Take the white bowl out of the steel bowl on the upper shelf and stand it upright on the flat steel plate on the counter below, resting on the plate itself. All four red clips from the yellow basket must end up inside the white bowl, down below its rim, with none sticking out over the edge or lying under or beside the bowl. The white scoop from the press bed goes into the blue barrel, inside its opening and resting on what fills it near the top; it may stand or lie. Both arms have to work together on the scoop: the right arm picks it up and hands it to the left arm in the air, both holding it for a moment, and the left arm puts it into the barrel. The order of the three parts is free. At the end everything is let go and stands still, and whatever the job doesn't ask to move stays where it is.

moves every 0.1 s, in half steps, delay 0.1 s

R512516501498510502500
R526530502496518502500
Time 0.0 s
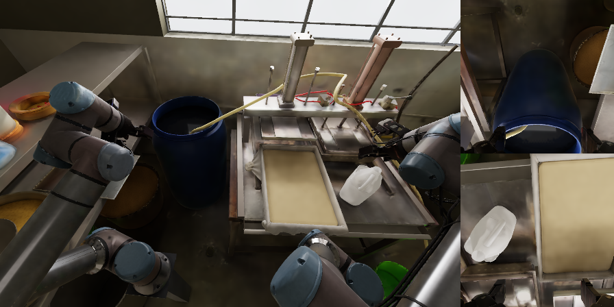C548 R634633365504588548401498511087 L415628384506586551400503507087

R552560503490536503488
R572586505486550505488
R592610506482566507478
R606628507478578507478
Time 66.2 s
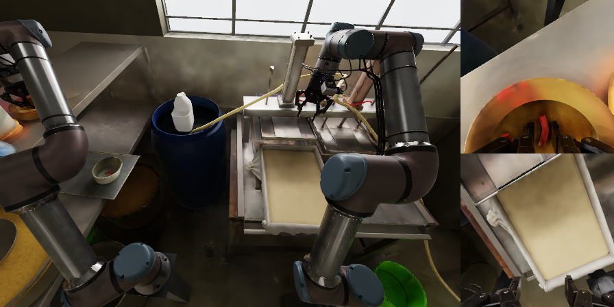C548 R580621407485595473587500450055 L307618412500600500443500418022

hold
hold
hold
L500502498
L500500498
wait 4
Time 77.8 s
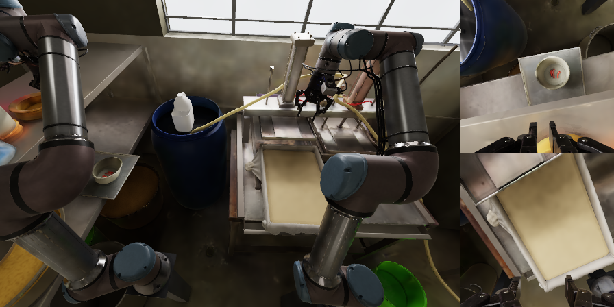C548 R580621407485595473587500450055 L334601415482597518469512406016

L329506515529512462500
L359512513526512464500
L405510506520508473500
L442508504513506483500
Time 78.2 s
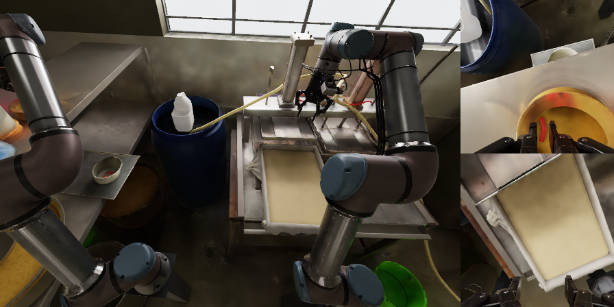C548 R580621407485595473587500450055 L315601417497596529467526409016

L468504502509504491500
L484502501
L494502500
L498500500
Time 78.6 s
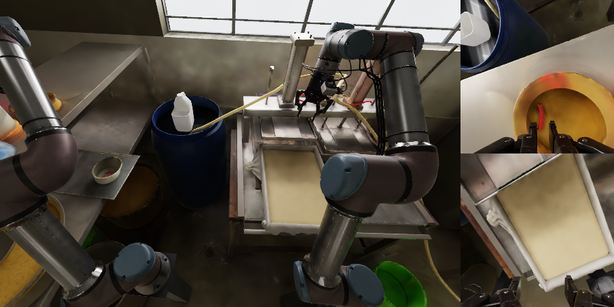C548 R580621407485595473587500450055 L308602418505594534467534412016

hold
hold
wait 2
L500518506500500504500
L501534512501500508500
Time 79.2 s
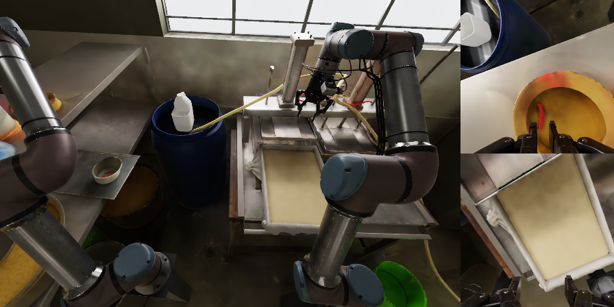C548 R580621407485595473587500450055 L307602418506594535467535412016

L503552518501500508500
L505560522502500506500
L504562524
L505560522
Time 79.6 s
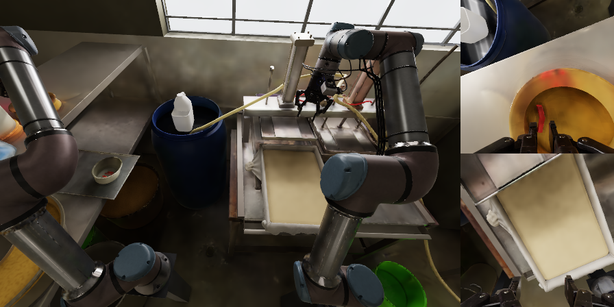C548 R580621407485595473587500450055 L307608420503594535466534412016

L503546518
L503534512
L503522508
L504512504
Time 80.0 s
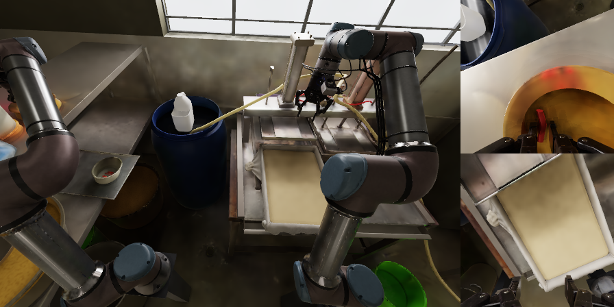C548 R580621407485595473587500450055 L307615422503594535466534412016

L502508498486498507500
L500506494471496510500
L497504488459494515500
L495506486449494517500
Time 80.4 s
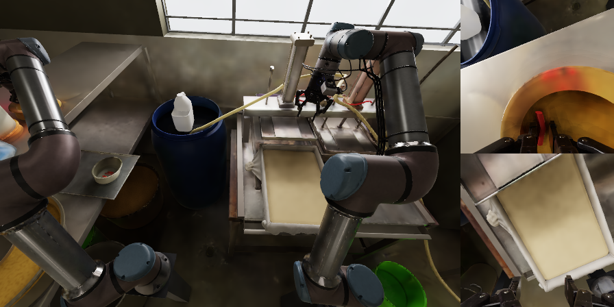C548 R580621407485595473587500450055 L307616422501595530466529410016

L495504484453494517500
L497504486457496515500
L501502480467492508500
L504502476478488501500
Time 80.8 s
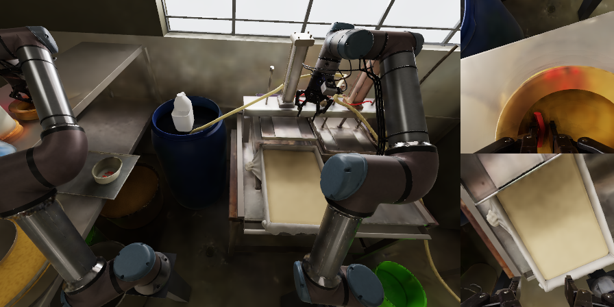C548 R580621407485595473587500450055 L306617421494599511467509406016

L506502468484482493500
L508502464489478489500
L508502464491478487500
L506500466493480489500
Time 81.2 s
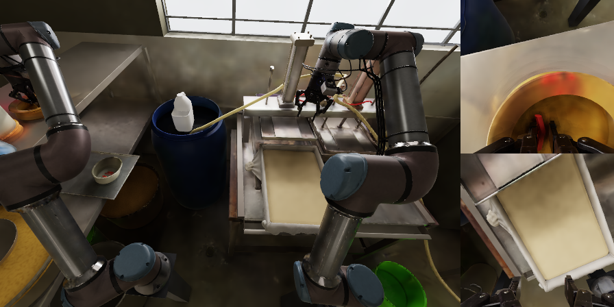C548 R580621407485595473587500450055 L307617418494600503473501404016

L506500476495484492500
L503502484496490494500
L503500490498494496500
L500500494
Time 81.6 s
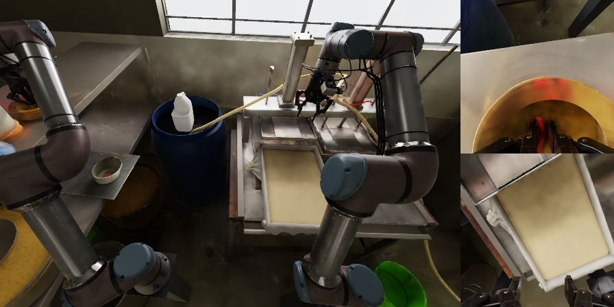C548 R580621407485595473587500450055 L308617415498600500480500402016

hold
hold
hold
hold
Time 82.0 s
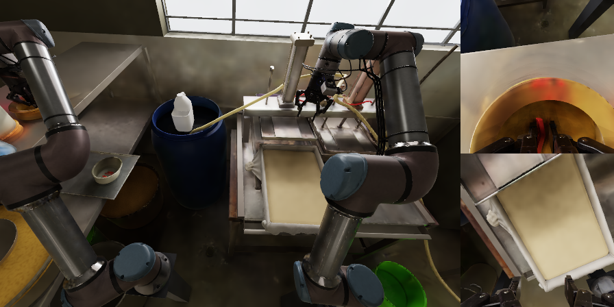C548 R580621407485595473587500450055 L308617414499600500481500402016

hold
hold
L500500500500500502484
L500500500500500502484
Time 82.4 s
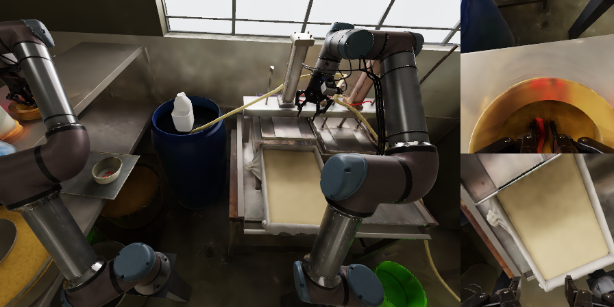C548 R580621407485595473587500450055 L308617414499600500481500402016

L500500500500500502484
hold
L502500502500500500490
L502500502500500500490
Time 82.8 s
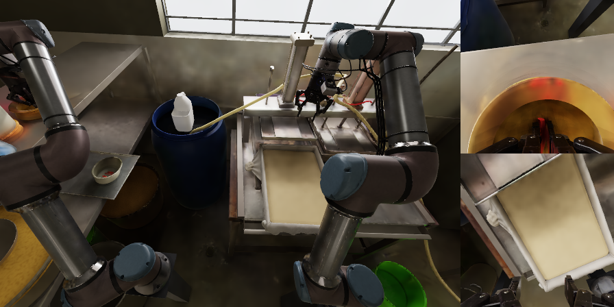C548 R580621407485595473587500450055 L307617414498600500481500402010

L502500502500500500490
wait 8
L500498500
L500496500
L500494500
L500490500
L500492500
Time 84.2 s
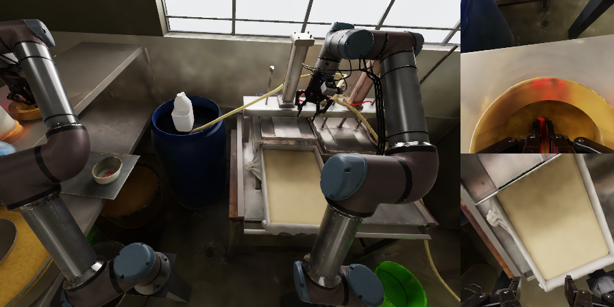C548 R580621407485595473587500450055 L308617414498600500481500402010

L500494500
hold
hold
hold
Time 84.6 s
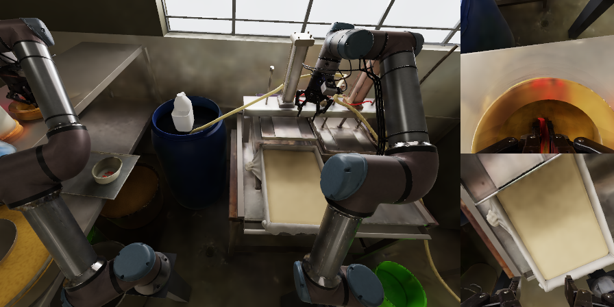C548 R580621407485595473587500450055 L308616414498600500481500402010

hold
L496480500506500506490
L492462499509502513490
L488440499515502521490
L486420497518502527490
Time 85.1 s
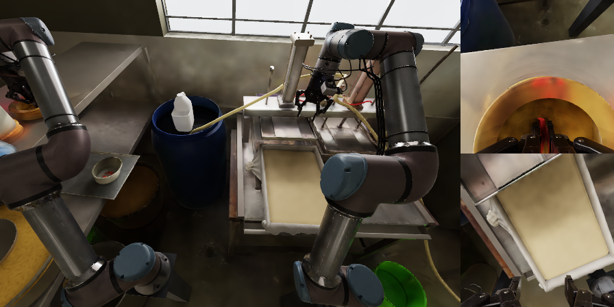C548 R580621407485595473587500450055 L307615414496600501481501402010

L500414496520502531490
L514410495520500533490
L553428491514500529491
L587446490510500525491
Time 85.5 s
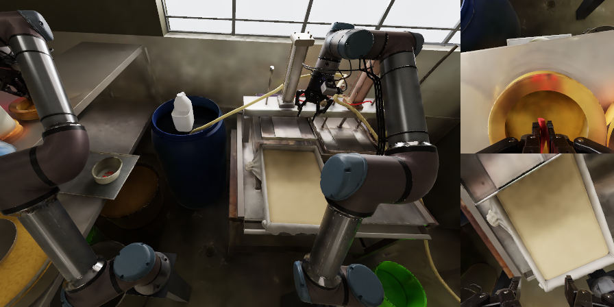C548 R580621407485595473587500450055 L306607414486599508480505402010

L621466486505500518491
L645480484501498516490
L662490481499498514491
L670496481497498512491
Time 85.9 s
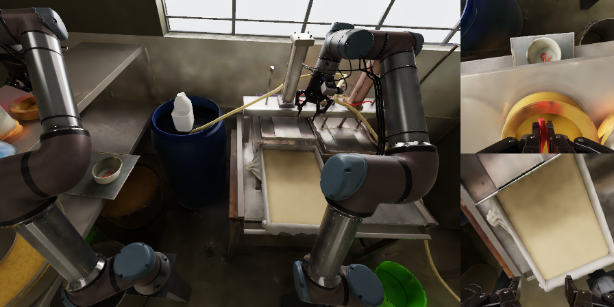C548 R580621407485595473587500450055 L320600413476596511480506402010

L672504479497498512491
L674512481497498512490
L660544482497498510491
L645574484497500510491
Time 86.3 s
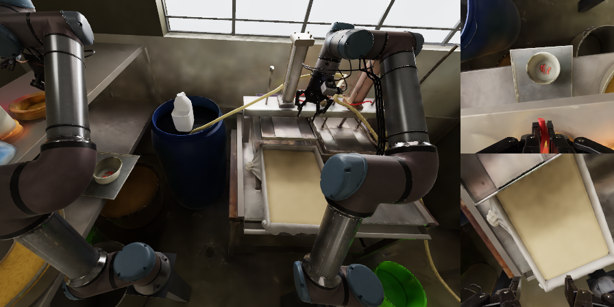C548 R580621407485595473587500450055 L341601411471595509480504402010

L607620487499500508491
L573654491
L540682495
L518696497
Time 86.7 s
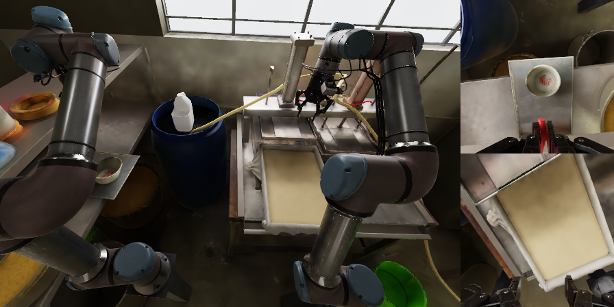C548 R580621407485595473587500450055 L355613410468594509480502402010

L506706498
L498708498
L496710498
L494710498
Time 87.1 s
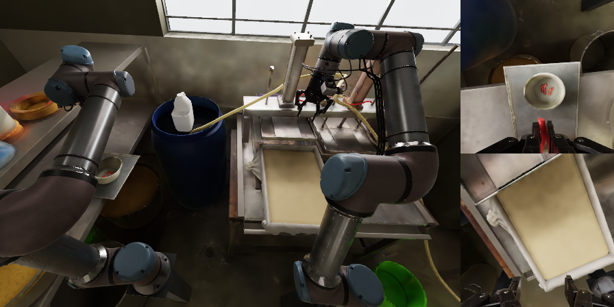C548 R580621407485595473587500450055 L356637410467594509480502402010

L482708499
L472708500
L454700501
L440694502
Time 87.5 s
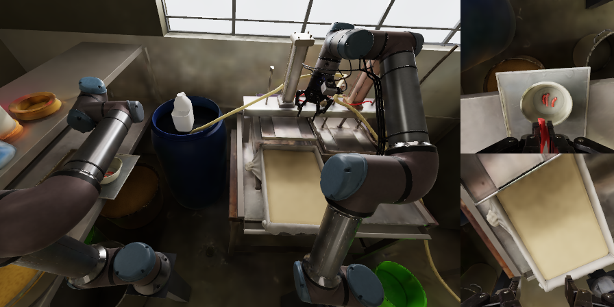C548 R580621407485595473587500450055 L355662411467594509480503402010

L422682501
L410674502
L402668504
L400664503
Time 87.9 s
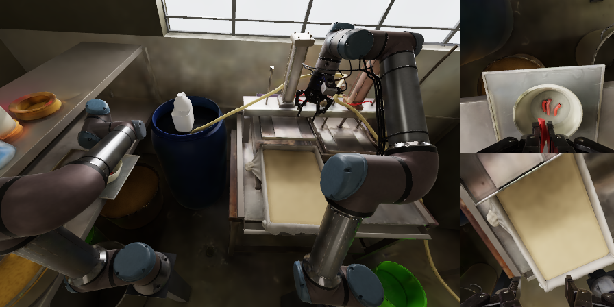C548 R580621407485595473587500450055 L346684412467594509480503402010

L410658504
L418654505
L433644506
L443632506
